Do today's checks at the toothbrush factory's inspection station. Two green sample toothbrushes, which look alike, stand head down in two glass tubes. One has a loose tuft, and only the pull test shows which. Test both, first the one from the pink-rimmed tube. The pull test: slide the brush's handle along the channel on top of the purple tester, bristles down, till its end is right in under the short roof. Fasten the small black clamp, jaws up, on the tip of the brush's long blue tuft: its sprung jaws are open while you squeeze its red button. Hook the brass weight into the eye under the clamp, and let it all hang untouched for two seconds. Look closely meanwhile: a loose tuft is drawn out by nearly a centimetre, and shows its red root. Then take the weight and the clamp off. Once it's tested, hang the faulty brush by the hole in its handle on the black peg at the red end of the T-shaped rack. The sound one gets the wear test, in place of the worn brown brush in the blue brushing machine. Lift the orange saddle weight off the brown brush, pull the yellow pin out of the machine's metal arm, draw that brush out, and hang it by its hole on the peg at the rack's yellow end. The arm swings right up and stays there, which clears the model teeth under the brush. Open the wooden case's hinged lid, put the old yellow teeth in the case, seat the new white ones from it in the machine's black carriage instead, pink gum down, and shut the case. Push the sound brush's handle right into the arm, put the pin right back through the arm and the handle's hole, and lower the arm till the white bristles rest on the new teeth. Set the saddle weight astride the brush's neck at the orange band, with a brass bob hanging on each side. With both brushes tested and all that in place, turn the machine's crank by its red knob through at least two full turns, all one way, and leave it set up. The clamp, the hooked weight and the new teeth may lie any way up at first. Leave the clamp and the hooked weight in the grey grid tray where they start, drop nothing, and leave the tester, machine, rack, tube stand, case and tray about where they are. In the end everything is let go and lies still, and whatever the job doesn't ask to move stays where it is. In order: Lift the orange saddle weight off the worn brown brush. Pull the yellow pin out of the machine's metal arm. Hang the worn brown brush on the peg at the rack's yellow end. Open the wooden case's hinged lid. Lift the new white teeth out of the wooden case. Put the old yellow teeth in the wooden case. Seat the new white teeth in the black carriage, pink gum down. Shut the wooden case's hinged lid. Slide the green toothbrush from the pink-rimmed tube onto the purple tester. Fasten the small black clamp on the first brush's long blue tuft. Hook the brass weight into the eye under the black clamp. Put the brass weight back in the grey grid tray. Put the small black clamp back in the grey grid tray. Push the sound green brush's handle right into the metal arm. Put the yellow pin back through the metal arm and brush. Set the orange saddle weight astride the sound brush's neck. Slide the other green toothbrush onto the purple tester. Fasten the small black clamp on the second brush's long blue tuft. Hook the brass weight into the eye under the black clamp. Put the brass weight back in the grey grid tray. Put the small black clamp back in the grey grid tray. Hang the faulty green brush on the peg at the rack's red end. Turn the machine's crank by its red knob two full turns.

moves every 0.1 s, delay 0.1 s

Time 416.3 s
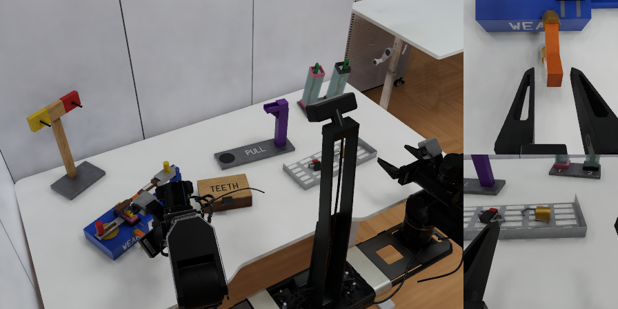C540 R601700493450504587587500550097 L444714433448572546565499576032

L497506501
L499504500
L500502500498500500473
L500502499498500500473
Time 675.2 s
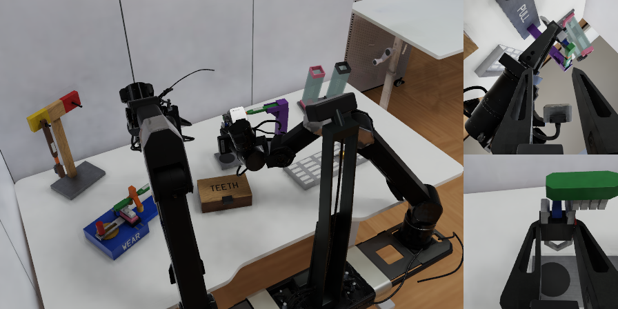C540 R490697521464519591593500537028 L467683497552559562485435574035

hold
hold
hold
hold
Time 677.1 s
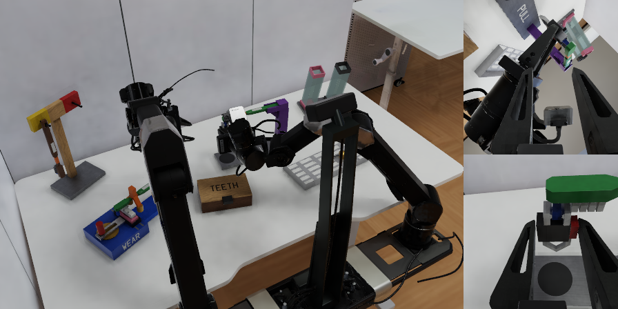C540 R489697520463519591593500537043 L467683497552559562485435574035

R500500500500500500488
R500500500500500500493
hold
hold
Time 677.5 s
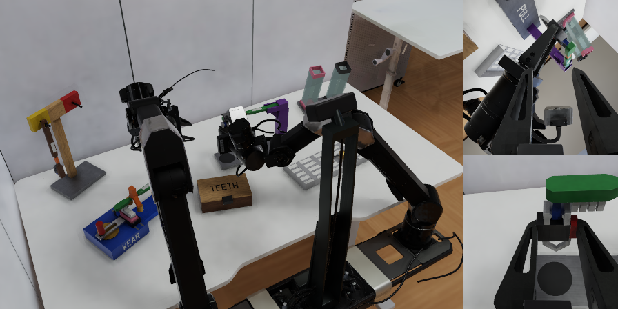C540 R489697520463519591593500537033 L467683497552559562485435574035

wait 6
R500500500500500500517
R500500500500500500517
R500500500500500500510
hold
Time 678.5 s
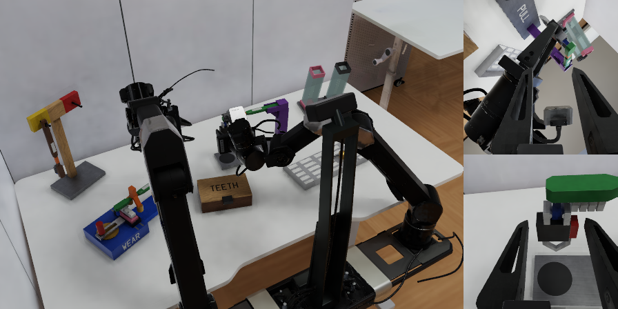C540 R489697520463519591593500537049 L467683497552559562485435574035

hold
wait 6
R507497488500499499500
R513494476
R519495479497496495505
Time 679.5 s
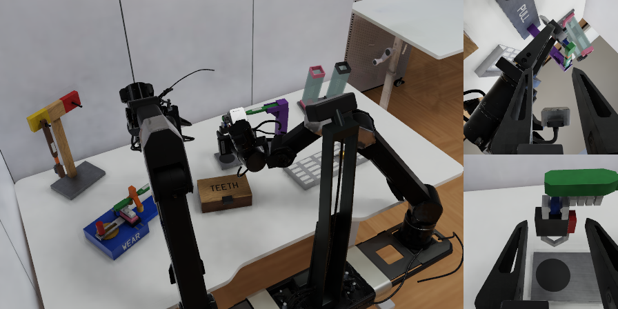C540 R491698518463520591593499537049 L467683497552559562485435574035

R523498488494493492505
R528501500493492488500
R529503504493491486500
R530504506493492486500
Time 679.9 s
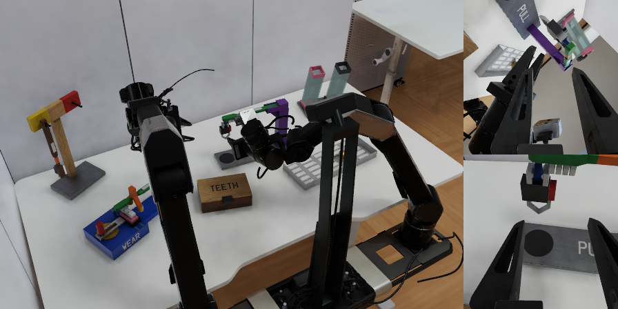C540 R499698512457532584587491548053 L467683497552559562485435574035

R530505506493492486500
R530505505493491486500
R530504506492491486500
R530504506492491486500
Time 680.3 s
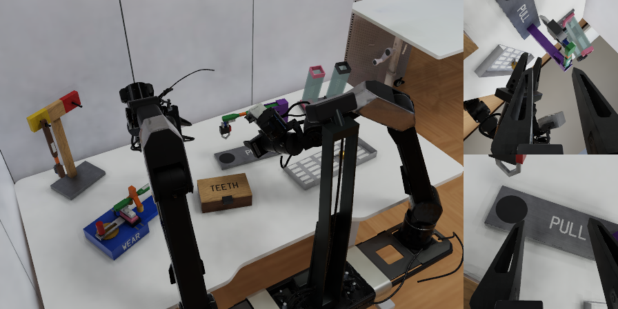C540 R511701513454552572575479563054 L467683497552559562485435574035

R530504506493491486500
R529504506493491486500
R529503506493492487500
R529503506492492487500
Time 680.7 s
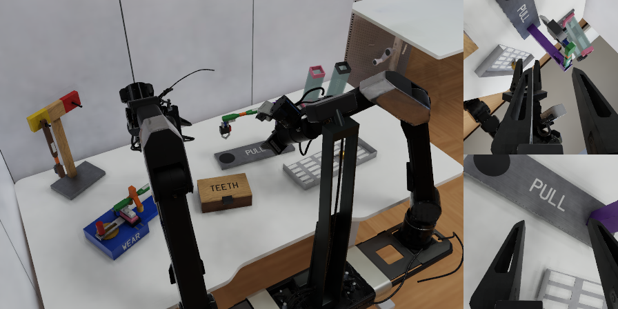C540 R520703514456567560561473574054 L467683497552559562485435574035

R528503506492491487500
R528503506493492486500
R529504506493492486500
R528505505492491486500
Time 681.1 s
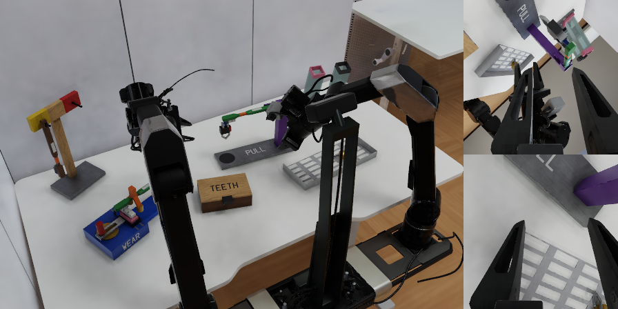C540 R533706515465582544541471586054 L467683497552559562485435574035

R528505506492492486500
R527505506492492487500
R527506506492491487500
R528506506492492486500
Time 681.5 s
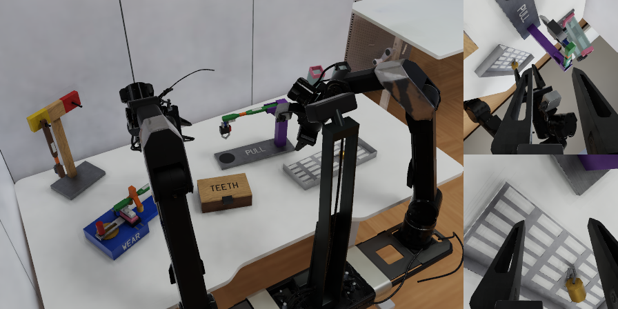C540 R542708516475591532525474593054 L467683497552559562485435574035

R528506505492492486500
R528506505492491486500
R528506505492491486500
R528506505492492486500
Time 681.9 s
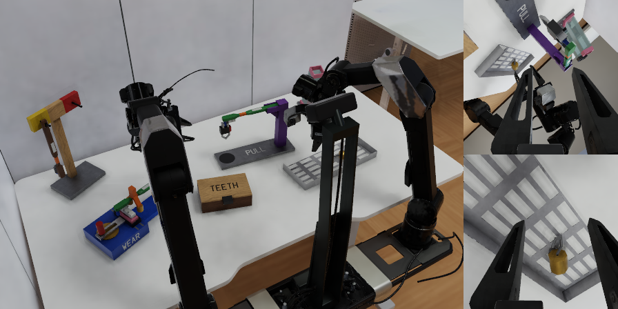C540 R555711517493598518504482598054 L467683497552559562485435574035

R526506505493492486500
R517504504496496491500
R514503503496497493500
R516502503495495492500
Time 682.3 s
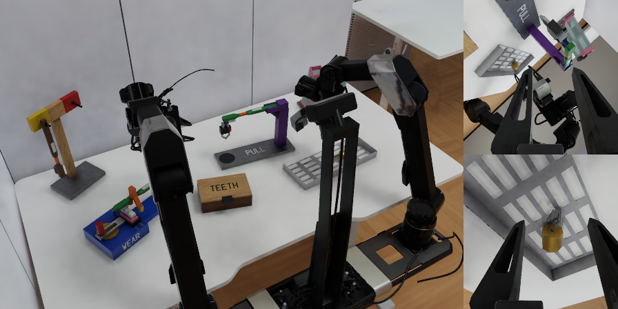C540 R563712518505599510492490599054 L467683497552559562485435574035

R516503504496496492500
R512503503497497494500
R510502502497497495500
R509502502498497495500
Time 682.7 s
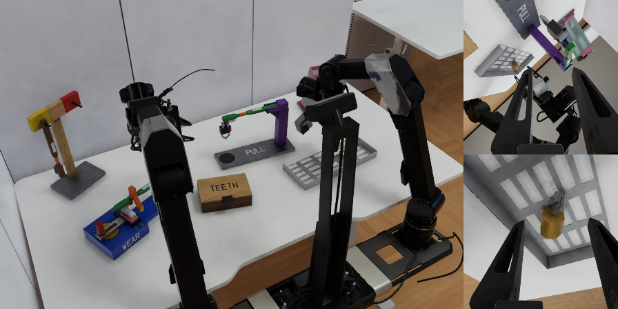C540 R567713519514599506486496599054 L467683497552559562485435574035

R509502502498498496500
R509502502498498496500
R509502502498498496500
R506501501498498497500
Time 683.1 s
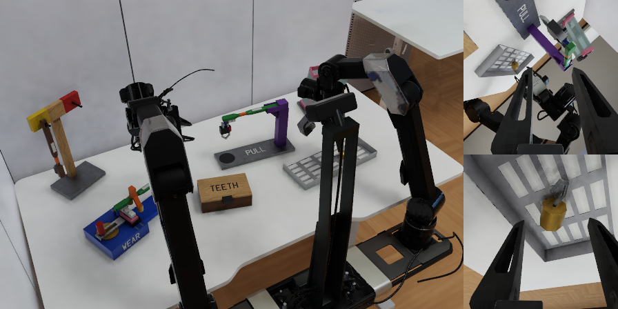C540 R570714519518598504483499598054 L467683497552559562485435574035

R504501501
R502500502
R501500502
hold
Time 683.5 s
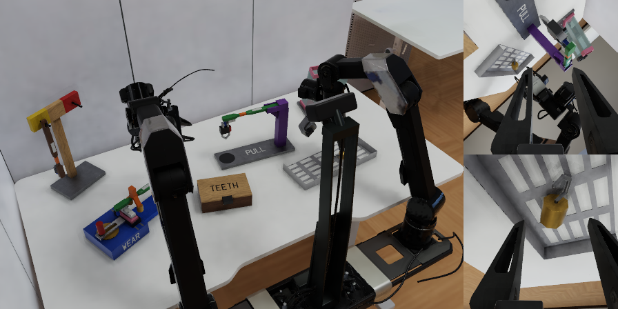C540 R571714519520598503481501598054 L467683497552559562485435574035

hold
hold
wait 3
R506508500501500499488
R511515501501500500488
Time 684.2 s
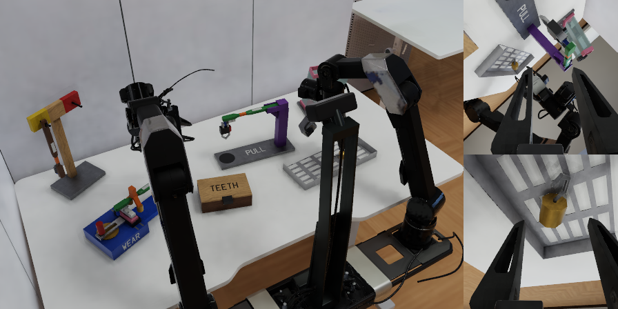C540 R572715520521598504481500598049 L467683497552559562485435574035

R510513499500500500494
R508510500
R505511500
R506511500
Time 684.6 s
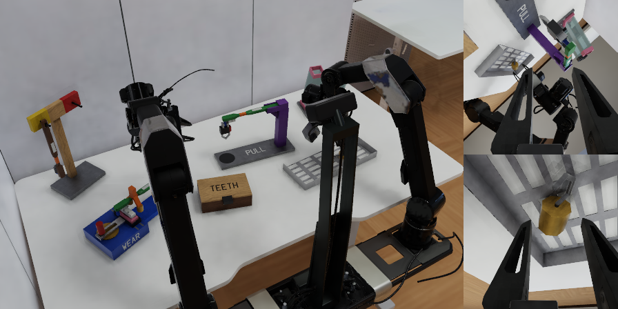C540 R575720520521598504481501598043 L467683497552559562485435574035

R504507500
R502506500
R501506500
R502507500
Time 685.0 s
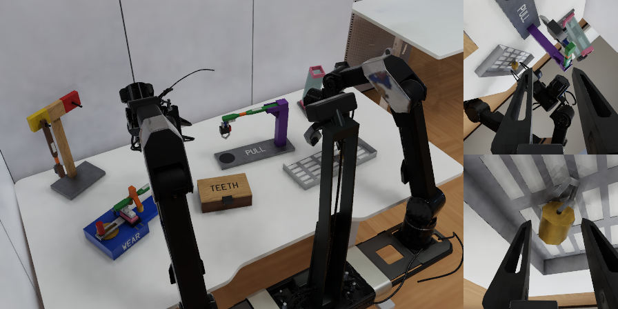C540 R576723520521598503481501598043 L467683497552559562485435574035

R502507500
R502507500
R501505500
R501503500
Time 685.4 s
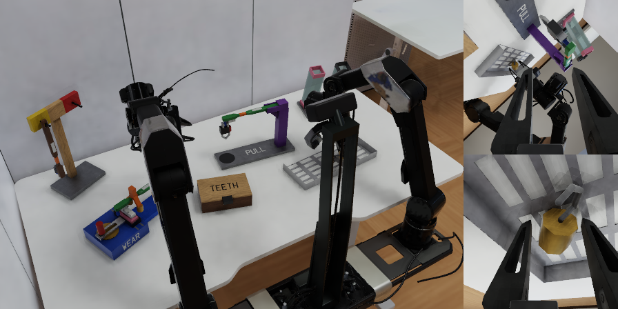C540 R577725520521598503481501598043 L467683497552559562485435574035

hold
R500500500500500500473
R500500500500500500473
R499500500500500500485
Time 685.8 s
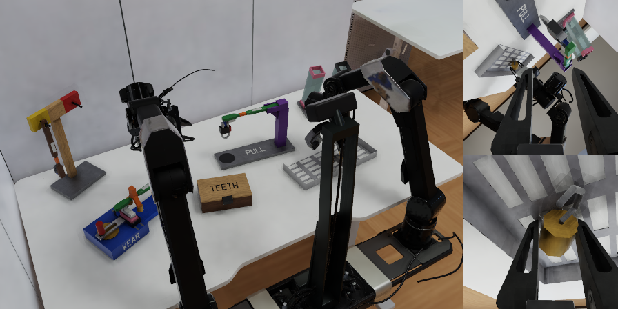C540 R577726520521598503481501598030 L467683497552559562485435574035

R500500500500500500488
R500500500500500500488
R500500500500500500488
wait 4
R499488500
R499476501
R498469502
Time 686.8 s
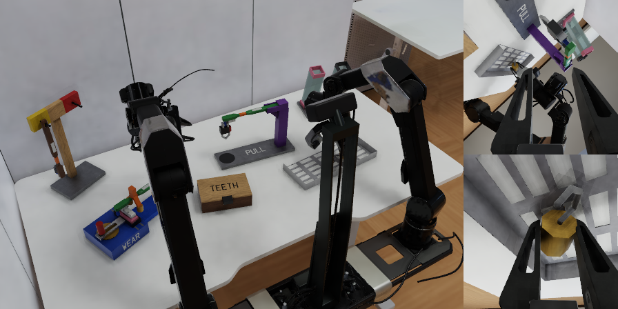C540 R577722520522597502481502598028 L467683497552559562485435574035

R498468501
R499480501
R499492501
hold
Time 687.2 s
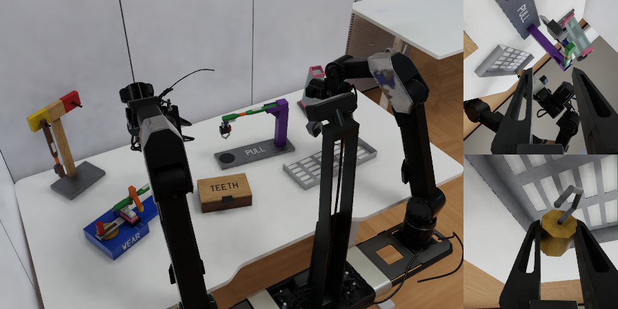C540 R577715520521598503481501598028 L467683497552559562485435574035

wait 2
R491499496502501506490
R483499493503502511490
R476498490504502516490
R473498489504502518490
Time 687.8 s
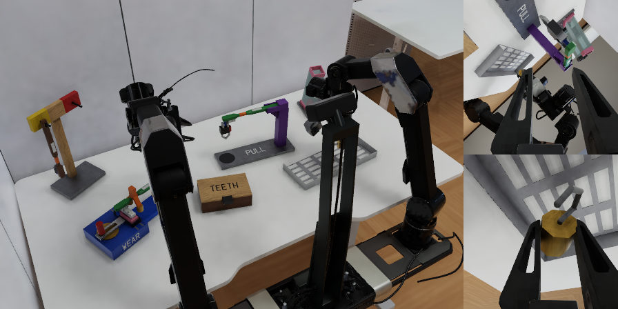C540 R572714519512599506483496599028 L467683497552559562485435574035

R472498489505503519490
R473498489505503519490
R472498490505503519490
R471498491504503519490
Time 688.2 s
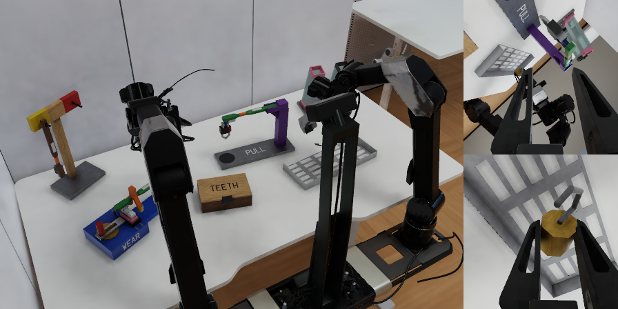C540 R561714515486598512491486599028 L467683497552559562485435574035

R469498492504502519490
R468498493505502519490
R466498495505502519490
R466498496504502519490
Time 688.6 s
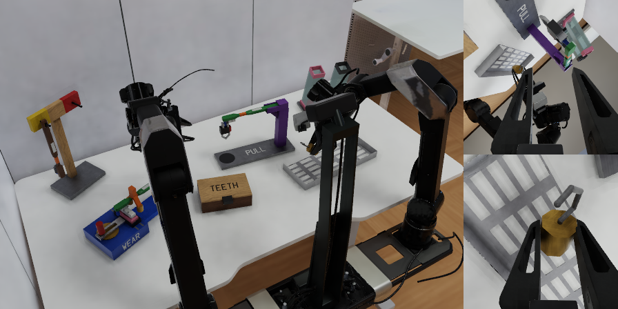C540 R547713513459589521501478597028 L467683497552559562485435574035

R464499498504502519490
R463500500504502519490
R462500502504502518490
R462500503504502518490
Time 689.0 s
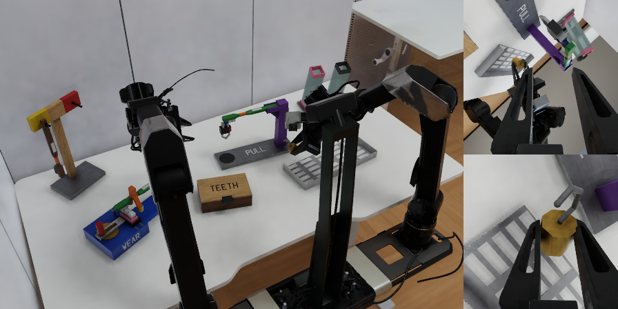C540 R533712514439574528512474596028 L467683497552559562485435574035

R475501501502501511490
R475501502502501510490
R467498506503503515490
R472498504503502513490
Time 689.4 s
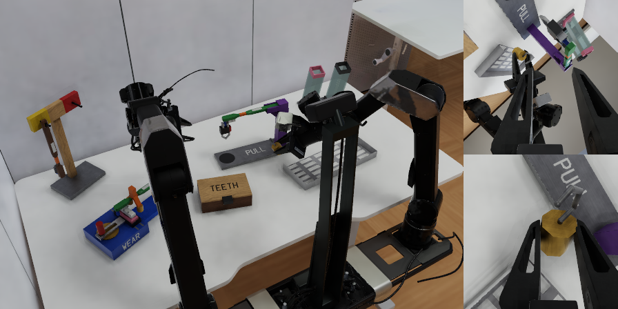C540 R521711517426559533521473594028 L467683497552559562485435574035

R473502504503501511490
R467498507503502514490
R468496507503501513490
R469499507503501512490
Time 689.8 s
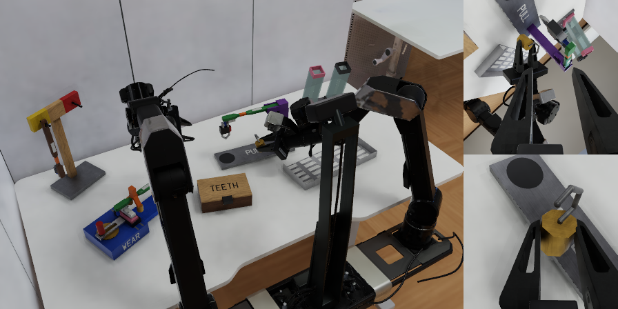C540 R510713519420547537526473593028 L467683497552559562485435574035

R465497510503502514490
R467497509503502513490
R470498508503502511490
R473497507503501511490
